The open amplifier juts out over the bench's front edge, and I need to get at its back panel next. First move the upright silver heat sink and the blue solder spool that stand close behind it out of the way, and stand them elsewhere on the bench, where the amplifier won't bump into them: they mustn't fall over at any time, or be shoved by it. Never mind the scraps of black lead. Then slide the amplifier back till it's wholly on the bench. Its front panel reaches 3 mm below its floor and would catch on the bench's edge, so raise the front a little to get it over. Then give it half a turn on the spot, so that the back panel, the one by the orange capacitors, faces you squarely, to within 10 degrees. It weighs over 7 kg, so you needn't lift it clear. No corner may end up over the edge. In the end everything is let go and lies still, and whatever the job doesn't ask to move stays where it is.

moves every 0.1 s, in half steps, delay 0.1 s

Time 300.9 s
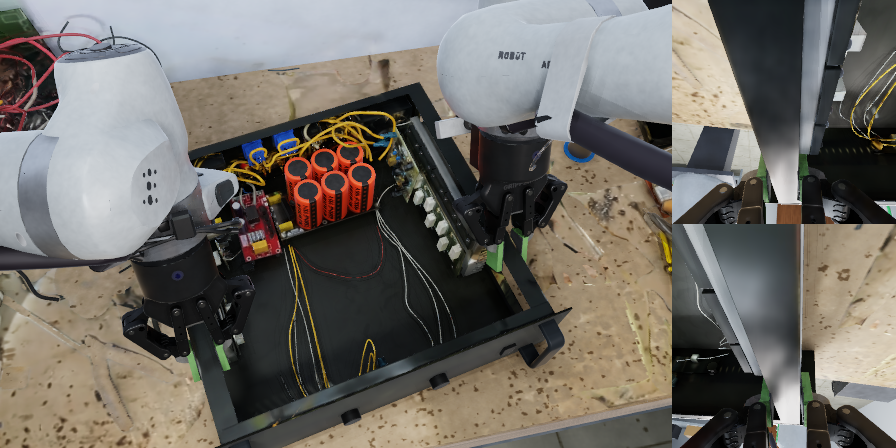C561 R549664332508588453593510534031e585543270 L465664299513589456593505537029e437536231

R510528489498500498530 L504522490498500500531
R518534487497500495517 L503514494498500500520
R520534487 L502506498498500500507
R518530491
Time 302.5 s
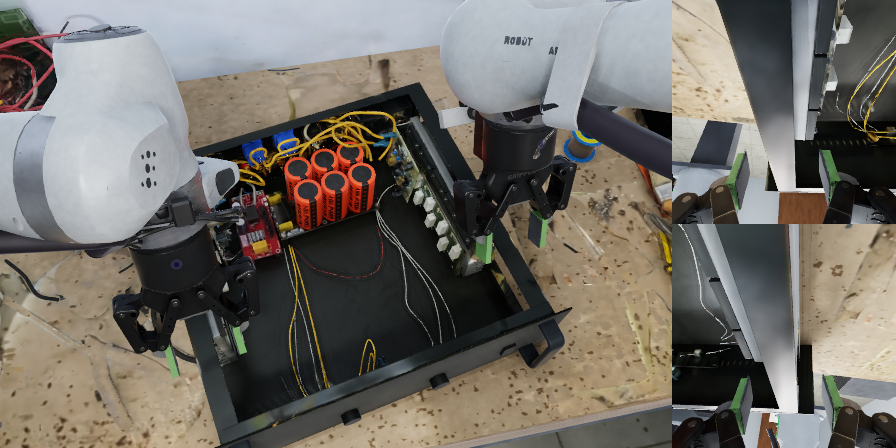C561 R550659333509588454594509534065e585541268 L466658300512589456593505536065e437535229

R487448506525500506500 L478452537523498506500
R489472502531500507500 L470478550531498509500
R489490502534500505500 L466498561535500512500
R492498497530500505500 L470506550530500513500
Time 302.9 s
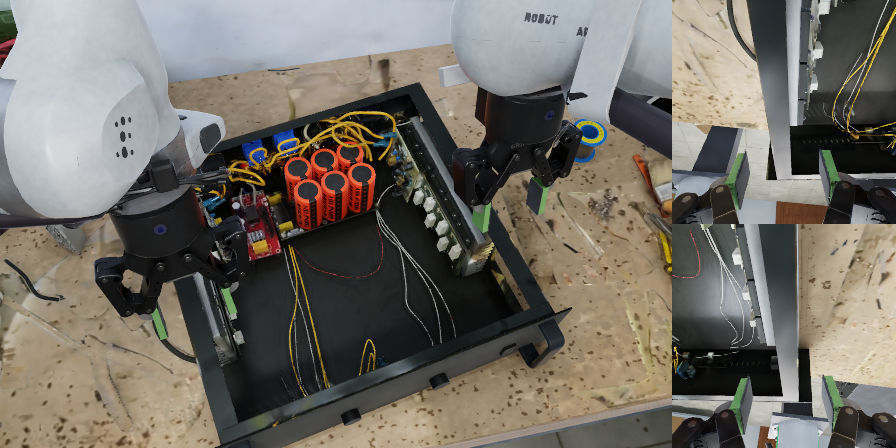C561 R547651339505595468593507535065e586536261 L463650309511594469593502537065e437532224

R495496495528498504500 L471506544528500513500
R495494495528498502500 L473502540528500513500
R496492497526500502500 L474500538527500510500
R497492493524500502500 L475496530525500510500
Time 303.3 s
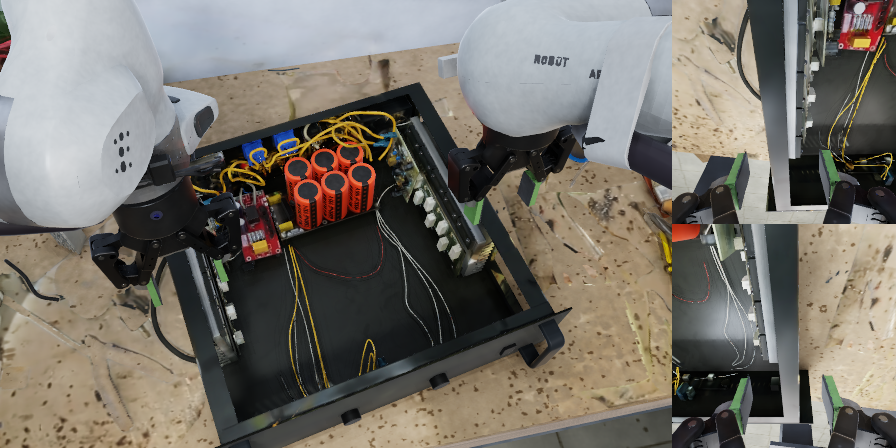C561 R546652342502598482593504536065e587533256 L460651318506598482593501538065e437532224

R500492488516500501500 L479496515517500509500
R500492486514500500500 L482496511515500508500
R502492488512500500500 L485496508515502508500
R500492490512500500500 L484496510515502506500
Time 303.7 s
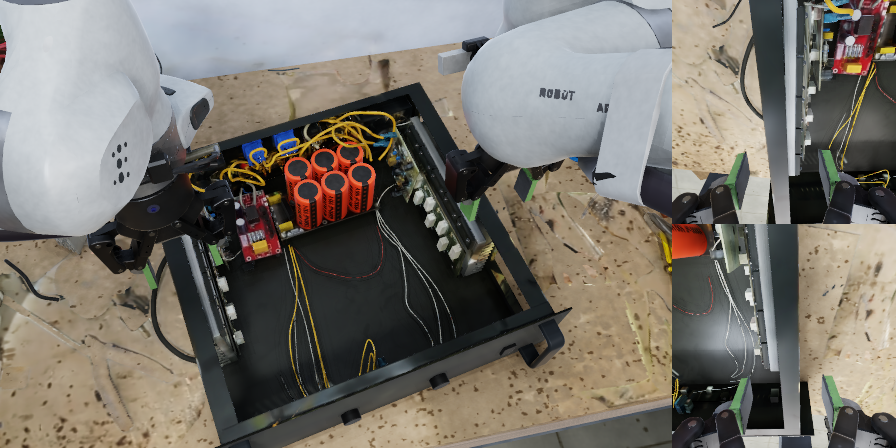C561 R545651344501600491593502537065e587531252 L458651323504599490593500538065e437532223

R500492488512500500500 L483496507513500506500
R500492488512500502500 L483496507513500506500
R500492488512500502500 L483496507513500508500
R502492486508500499500 L485496504511500508500
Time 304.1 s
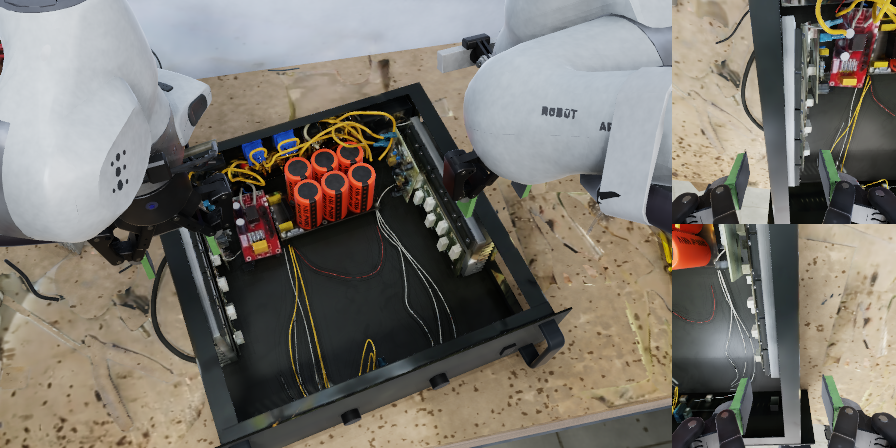C561 R544652345500600496593502537065e587530251 L457651326503600495593499537065e437532223

R505492483506500499500 L488496498509500506500
R505492483 L491496492507500505500
R503492482 L489496490505500505500
R505492483 L489496490505500505500
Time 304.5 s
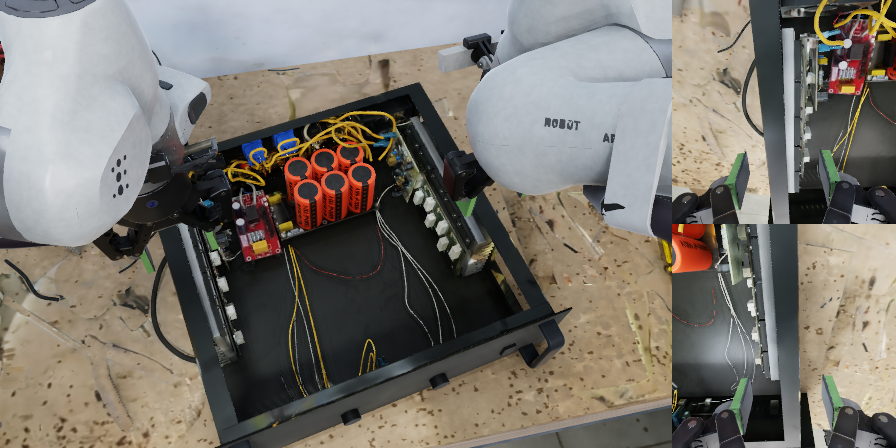C561 R544651345499600499593501537065e588530250 L457651327502600498593499537065e438532223

R504492485 L489496490505500505500
R504494488 L491496491
R503496494 L495496491
L497498493
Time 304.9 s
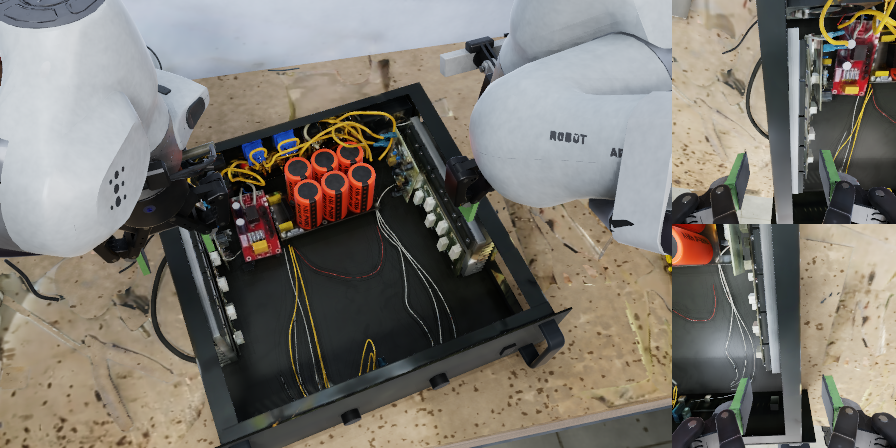C561 R544650343500600500593500537065e588529247 L456651326500600500593500537065e438531222

hold
R499504504
R499504504 L501502504
R499504504 L501502504
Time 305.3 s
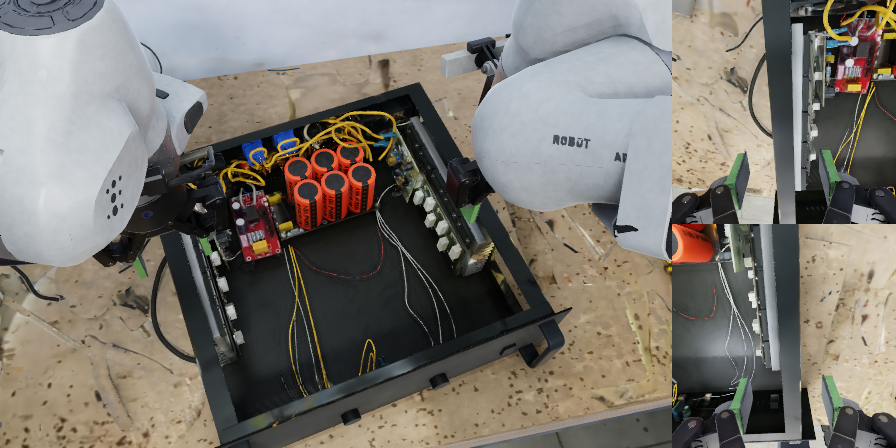C561 R544650343500600500593500537065e588529247 L455650325500600500593500537065e438530220

R499504504 L501502504
R499504504 L501502504
R499504504 L501502504
R497504504 L501502504
R497504504 L501502504
R497504504 L501502504
R495524505 L503520505
R495544507498496500500 L504534503498498498500
R495542505 L504536503
R495546503 L502540502
R497542504 L502540500
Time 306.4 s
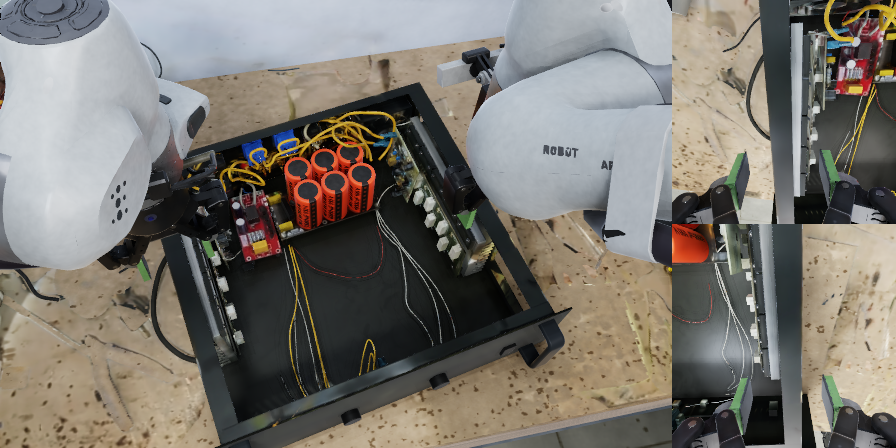C561 R544655343500600500593500538065e587530250 L456653326500600500593500538065e438531222

R497530504 L502530500
R499526504 L502530498
R500522502 L500528498
R500520502 L500526498
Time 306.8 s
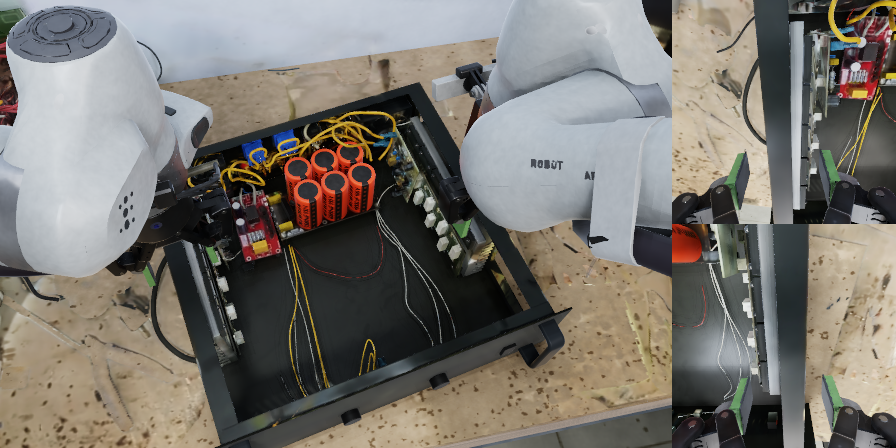C561 R544660343500600499592500539065e587532253 L456657326501600500592500538065e437532224

R500514500 L498520498
R500514500 L498520498
R500516500 L498520498
R500518500 L500522498
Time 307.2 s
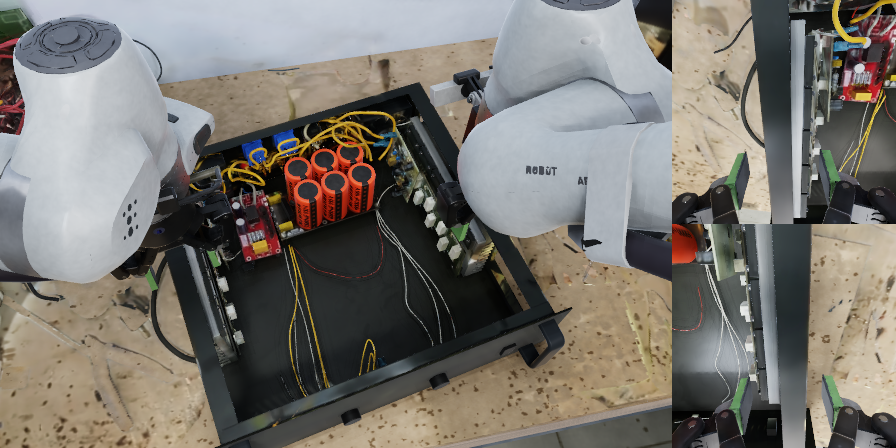C561 R544663344500600499592500539065e586532255 L456660326501600500592500538065e437533226

R500520498 L501524496
R500514498 L501520496
R502508498 L500514498
L498510498
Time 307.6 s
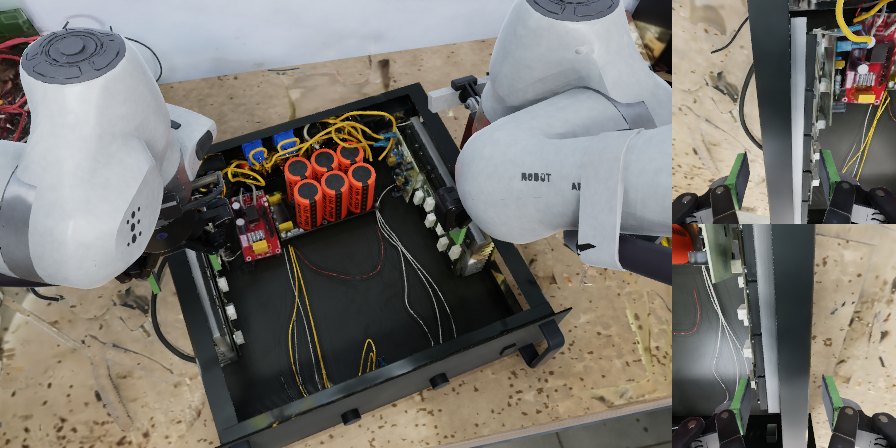C561 R544665344500600499592500539065e586533256 L456662326501600500592500538065e437534227

L498506498
L498506498
L500506498
L500506498
L500504498
hold
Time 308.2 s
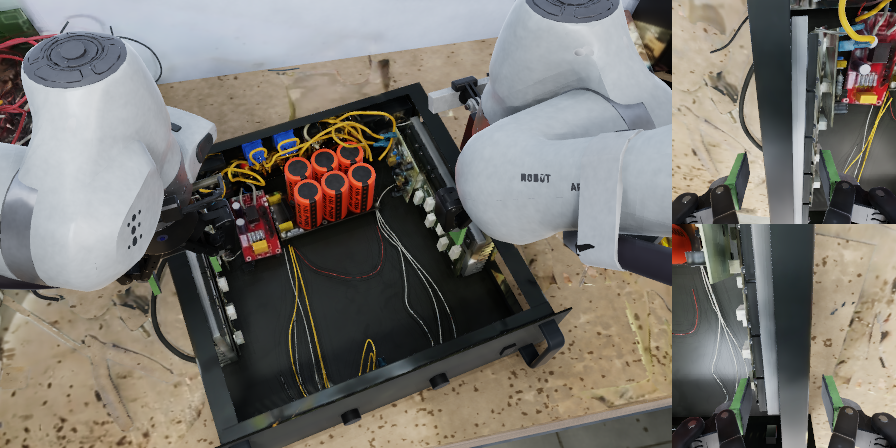C561 R544666344500600499592500538065e586533256 L456663326501600500592500538065e437534227

hold
hold
hold
R500498498500500500460 L500500500500500500460
R500498498500500500460 L500500500500500500460
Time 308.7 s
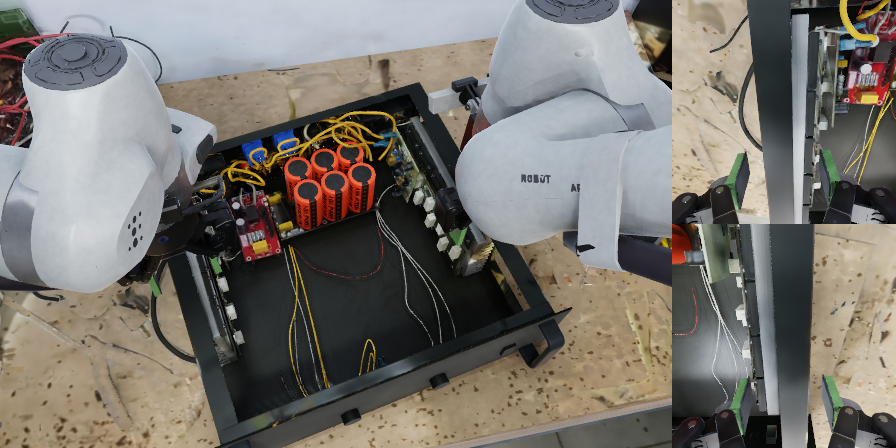C561 R544666344500600499592500538065e586533256 L456663326501600500592500538065e437534227

R500498498500500500460 L500500500500500500460
R500498498500500500460 L500500500500500500460
R500498498500500500463 L498500500500500500466
R500498498500500500463 L498500500500500500466
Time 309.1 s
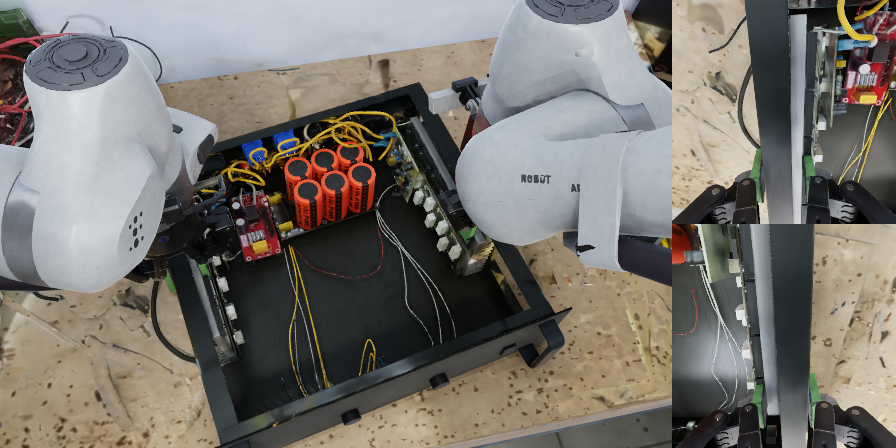C561 R544666344500600499592500538037e586533256 L456663326501600500592499538034e437534227

R500498498500500500463 L498500500500500500466
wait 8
R497494504 L499494504
R495490507 L503488509
R494482509 L502482511
R494476513 L504474513
R491468517 L504468513
R491462521 L506460513
R488454526 L508454515
R487448530 L508446515
R484440536 L510440516
R484434540 L512432516
R481426544 L512426516
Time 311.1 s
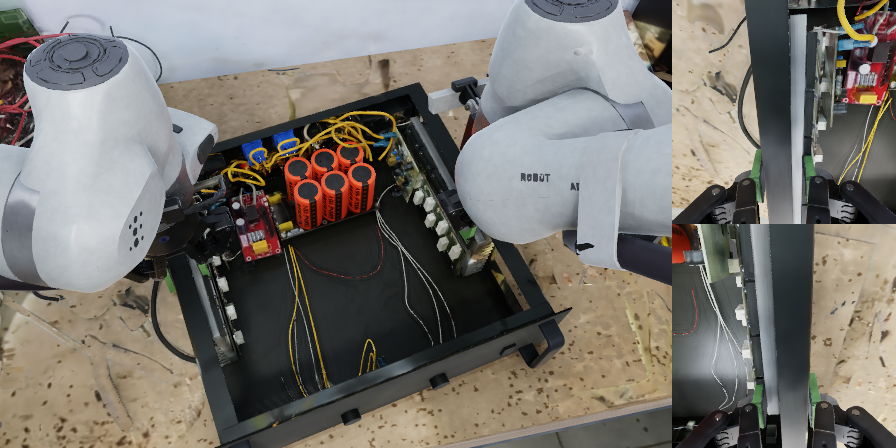C561 R544666344500600498592500538037e586533257 L456663326501600500592500538034e437534227

R480420549 L514418516
R478420551 L514418514
R477420555 L516420513
R477422557508500503490 L517420509
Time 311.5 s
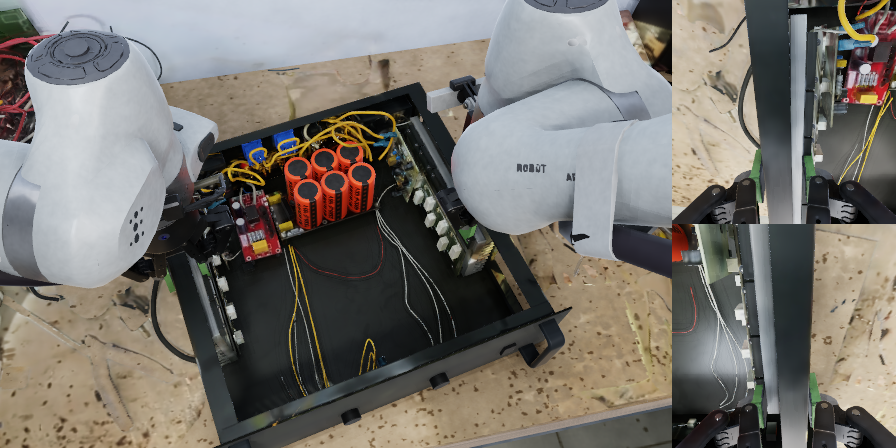C561 R544666344501600496592500538037e586534257 L456663326501600499592500538034e437534228

R476422559508500503490 L517420507
R474422561508500503490 L519420505
R473422565508500503490 L520420503
R473422567510500504490 L520420503
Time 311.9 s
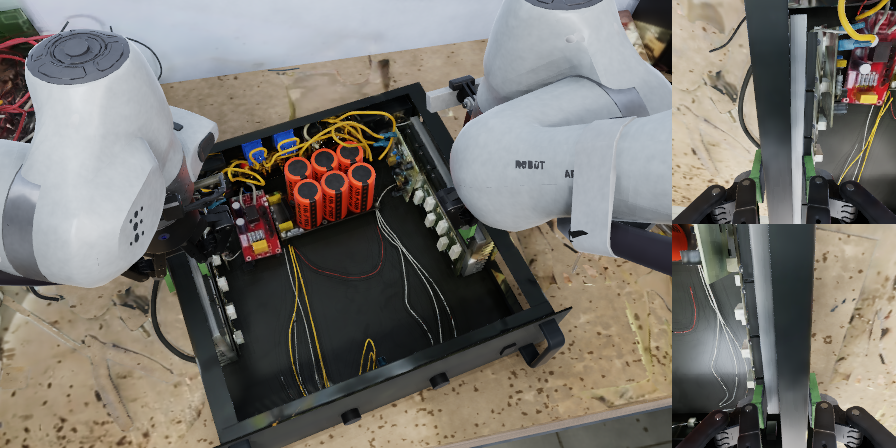C561 R544666344502600495592500538037e585534258 L456663326500600499592500538034e437534228

R473422569510500504490 L520420501
R473422569510500504490 L520420499
R473422571512500504490 L522420500
R472422573512500504490 L523420498
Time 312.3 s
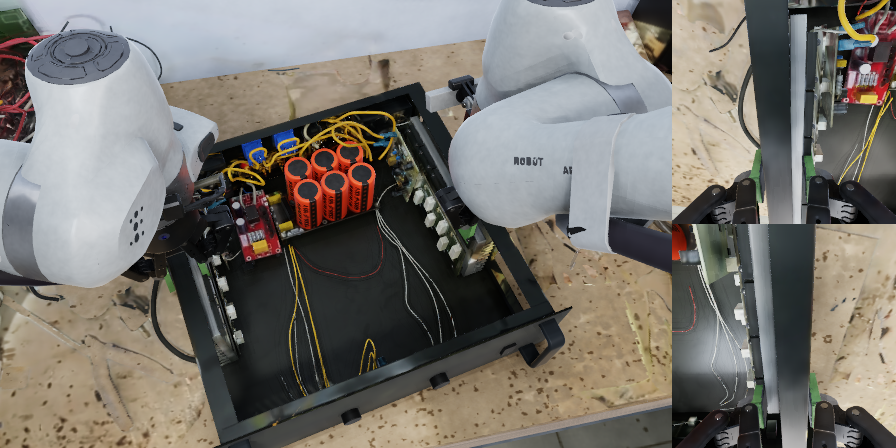C561 R544666344502600495592500538037e585534258 L456663326500600499592500538034e437534228

R472422575512500504490 L523420498
R472422576512500504490 L523420496
R471422578512500504490 L523420496
R471422578512500504490 L523420494
R469422580513500506490 L523420494
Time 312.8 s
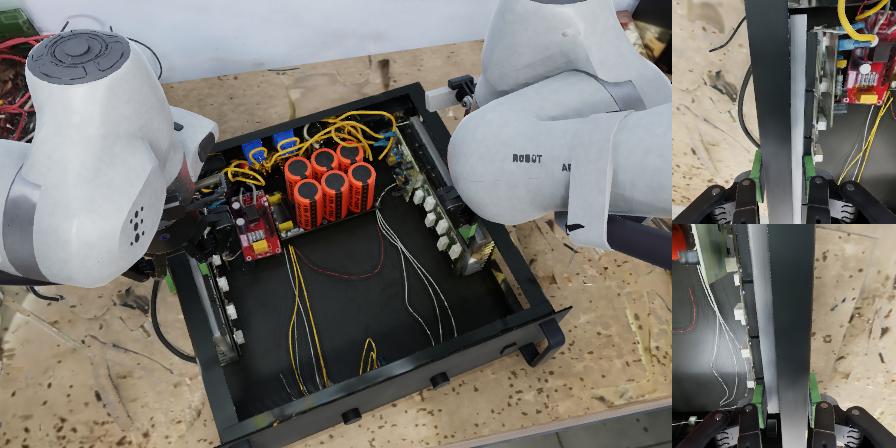C561 R544666344503600494592500538037e585535258 L456663326500600499592500538034e437534228

R469422582513500506490 L524420492
R469422582513500506490 L524420492
R468422584513498506490 L526420490
R468422586513498506490 L526420490502498500490
R466422586513496506490 L526420488
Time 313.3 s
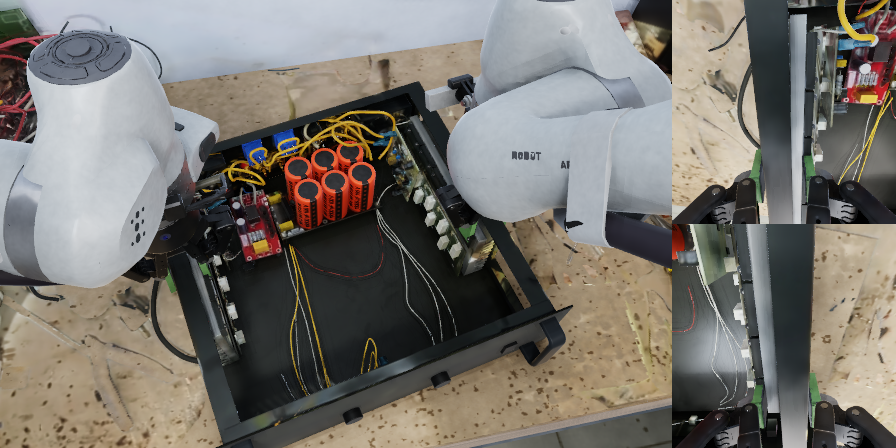C561 R544666344503600493592500538037e585535259 L456663326500600499592500539034e437534228

R466420588513496506490 L526420488
R464420587513496506490 L524420488502496500490
R464420587513494506490 L525420486
R464422585515494506490 L525420486
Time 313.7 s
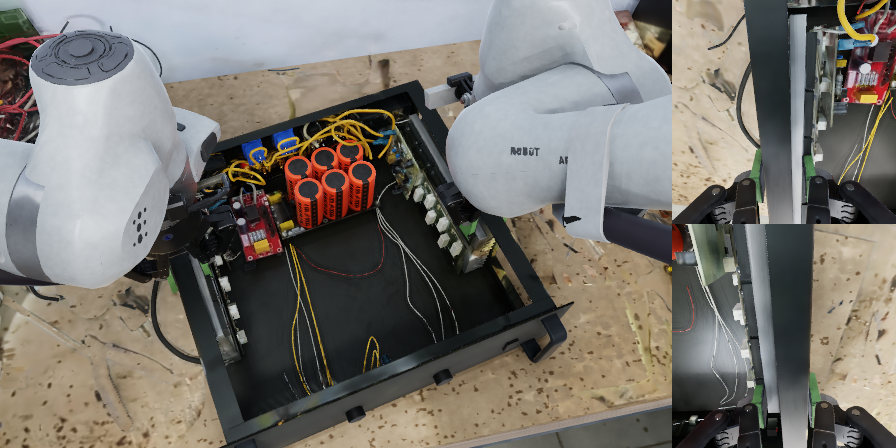C561 R544666345503600493592499539037e585535259 L457663326500600499592500540034e438534228

R462422585515494508490 L525420484502496498490
R500500500500500500490 L500500500500500500490
hold
R502500490 L494500509
R502500490 L494500509
R502500490500500500517 L494500509500500500520
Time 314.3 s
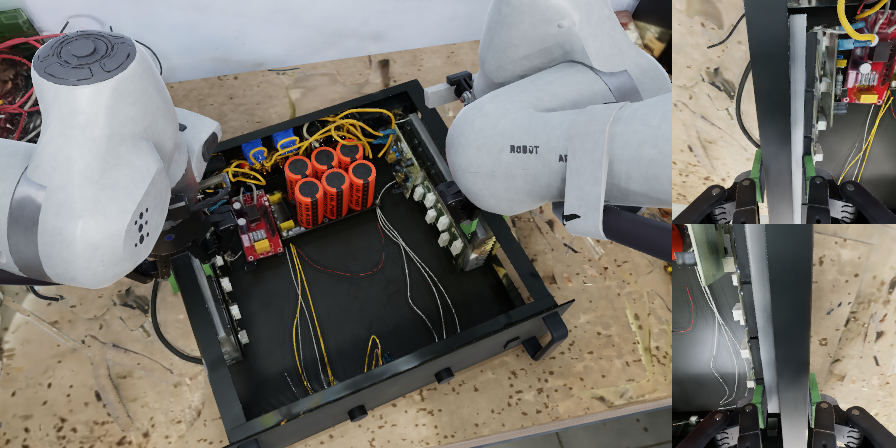C561 R544666345504600493592499539037e585535260 L457663326500600499592500540034e438534227

R502500490500500500517 L494500509500500500520
R502500490498500500517 L494500509500500500520
R501500492498500500510 L494500509500500500513
L495502507
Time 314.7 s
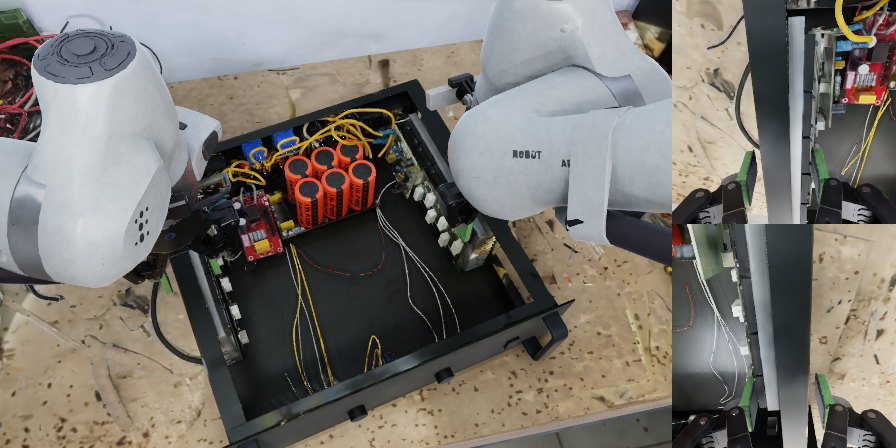C561 R545666345504600494592499539054e585535259 L457663326500600499592500540053e438534228

L493502505
L496504501
L498504502
L500504500
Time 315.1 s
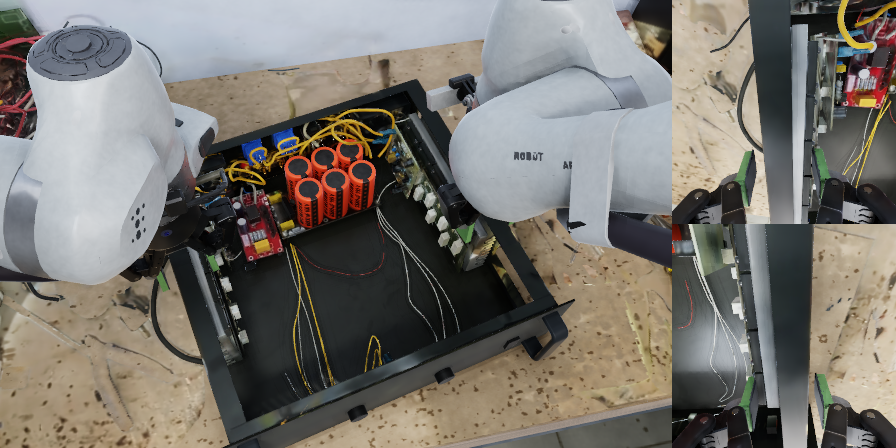C561 R545665344504600494592499539053e585535259 L456662327500600499591500541053e438534228

L502504500
L502504500
L500504500
R500500502504500503500
R500498502507500505500 L498502500
R502498500511500508500 L498500498502502500500
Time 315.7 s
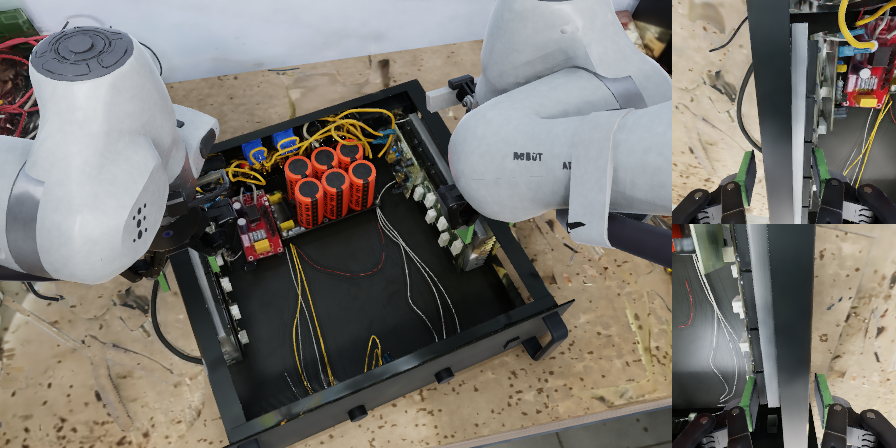C561 R545666344504600494592499540053e585535258 L457663327500600499591500541053e438534228

R505496497513498508500 L498498498
R505496493509498508500 L498498498
R506492491507498505500 L498498498
R505492493503498505500 L498498498
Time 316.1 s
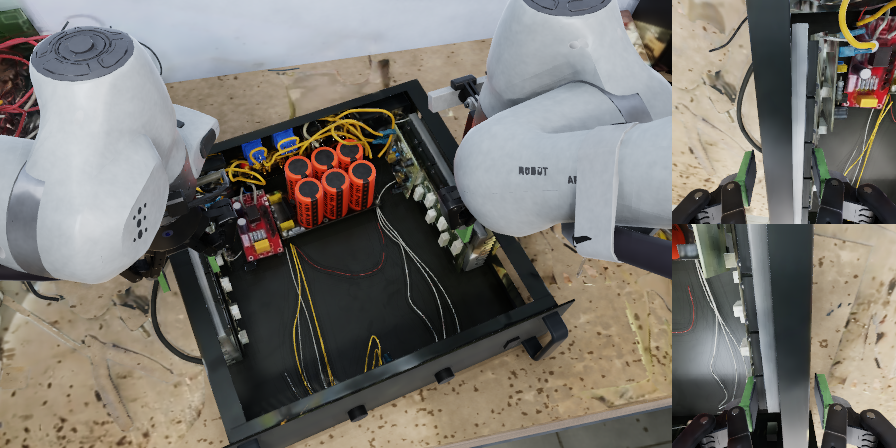C561 R545666345502600498592499539053e586534257 L456663327500600499591500541053e438535228

R505492497 L498498498
R505494497 L499498496
R503496496 L499498496
R503498496 L499498496
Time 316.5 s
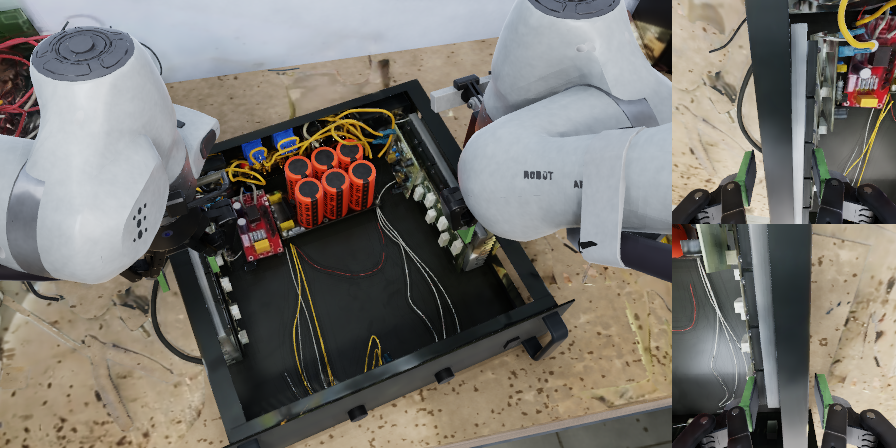C561 R545665344501600499592500540053e586533256 L456663327500600499592500540053e438535228

L499498496
L499496496
L499494496
L498494498
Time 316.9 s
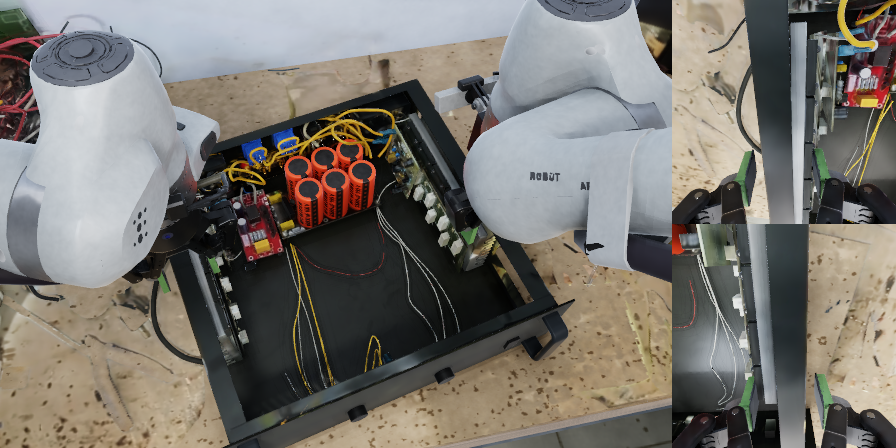C561 R546665344500600499592500540053e586533255 L456663326500600499592500540053e438534228

L498496498
hold
hold
hold
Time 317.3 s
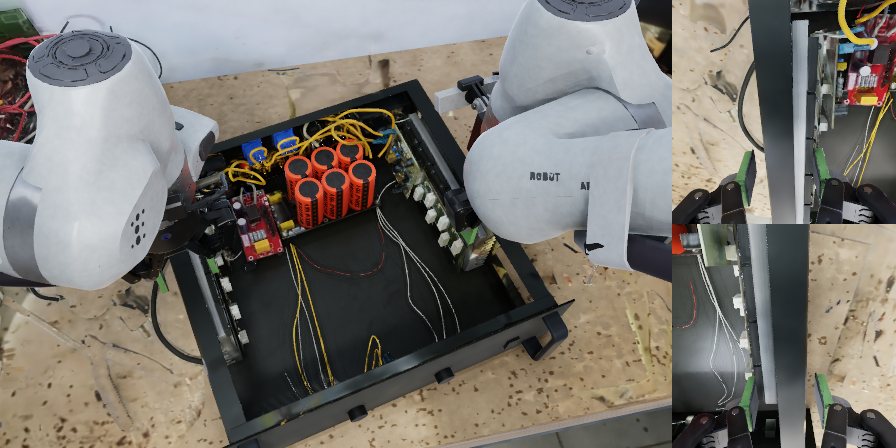C561 R546665344500600499592500540053e586533255 L456662326500600500592500540053e438534227

hold
hold
hold
R500502502500500500460 L500502502500498500460
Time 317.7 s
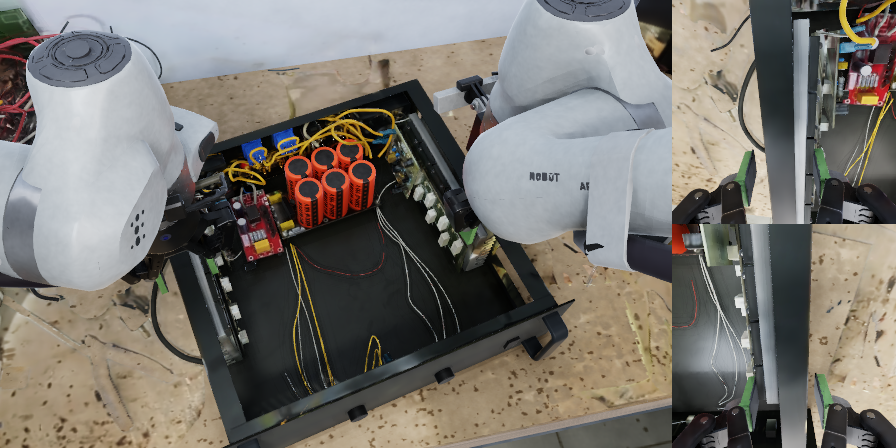C561 R545665344500600499591500540053e586533255 L456662326500600500592500540053e438534227

R500502502500500500460 L500502502500498500460
R500502502500500500460 L500502502500498500460
R502502502500500500463 L498502500500498500463
R502502502500500500463 L496502499500498500466
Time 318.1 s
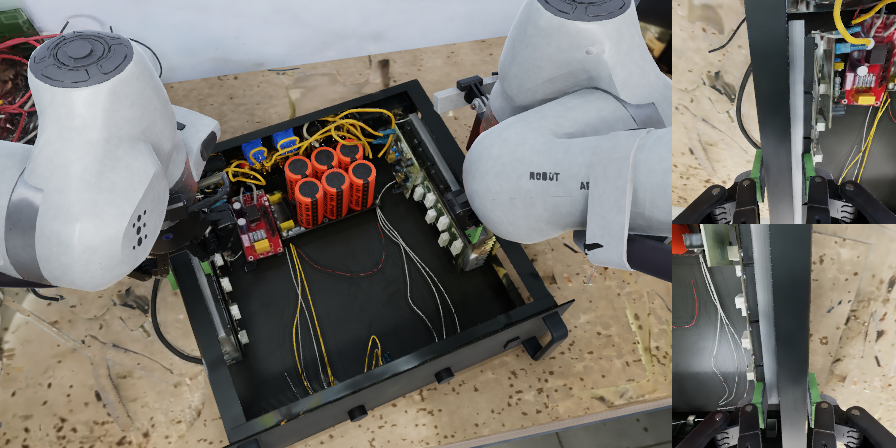C561 R545665344500600499592501540037e586533255 L457662326500600500592500540034e438534227

R502502502500500500463 L496502499500498500466
L496502499500498500466
L496502499
L496502499
L496502499
L496502499
L496502499
L496502499
L496502499
L496502499
L496502499
L496502499
L496502499
L496502499
L496502499
L496502499
L496502499
L496502499
L496502499
R499496504 L498496502
R497490506502502498490 L501490506
R497484508 L501484508
R494478509 L500478510
R494474513 L502472511
R491468517 L502466511
R491462521 L504460511
R490456525 L506454511
R488452526 L506448511
R487446530 L508442511
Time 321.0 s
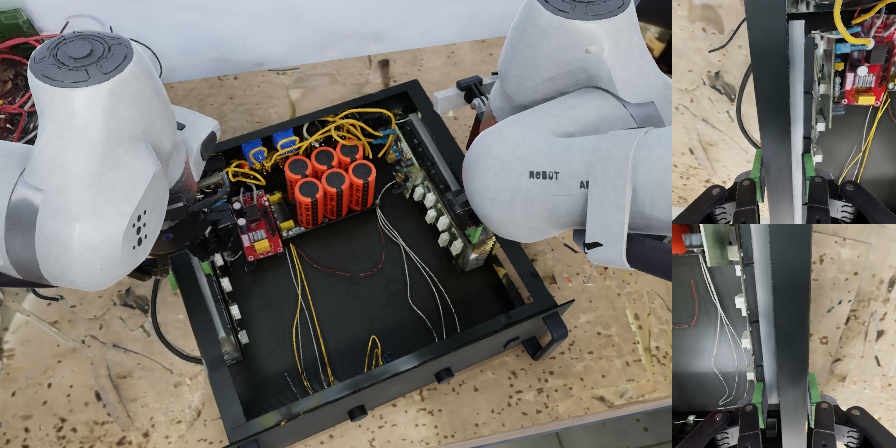C561 R545665344500600499592501540037e586533255 L457662326500600500592500540034e438534227

R484440534 L508436511
R484434538 L510428512
R481428542 L510422514
R481424546506502499490 L512416514
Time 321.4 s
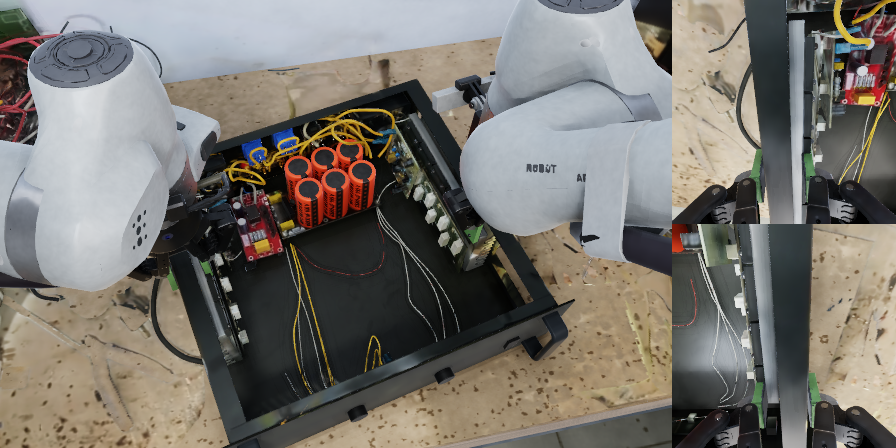C561 R545665343501600497592501540037e586533256 L457662326500600500592500540034e438534227

R478418549508500501490 L512410514
R477412553510500502490 L514404514
R475412555512500502490 L514404512
R475412557512500502490 L515406510
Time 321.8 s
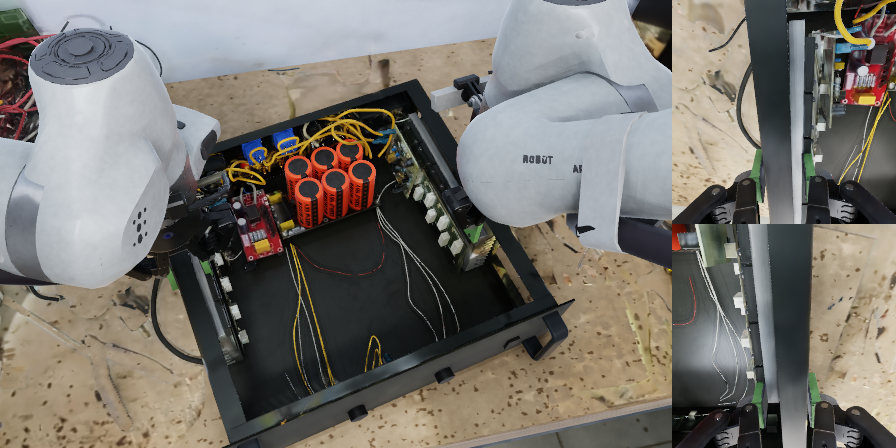C561 R545665343501600495592501540037e586534257 L457662326500600500592500540034e438534227

R474414559512500502490 L517406509
R474414559514500502490 L517406507
R472414560514502502490 L517406505
R472414560514502502490 L518406503
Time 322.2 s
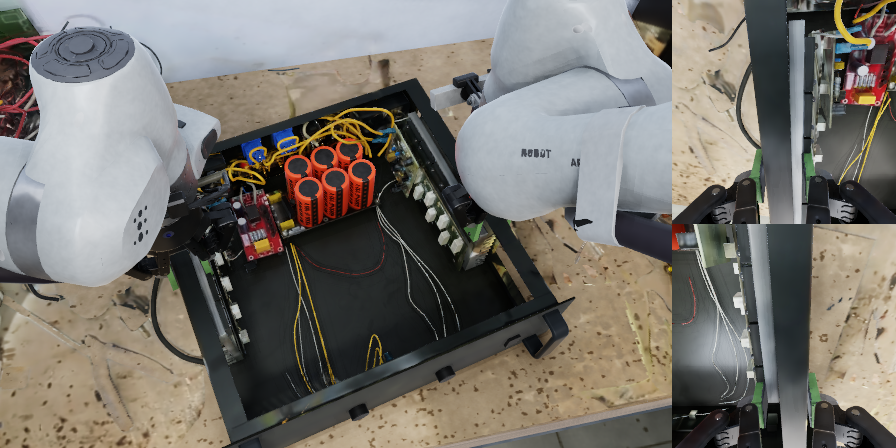C561 R545665344502600494592501540037e586534258 L457662326500600499592500540034e438534227

R472414562514502502490 L518406503
R470412562516502503490 L518406501
R470412564516502503490 L518406501
R470414564516502503490 L518406499
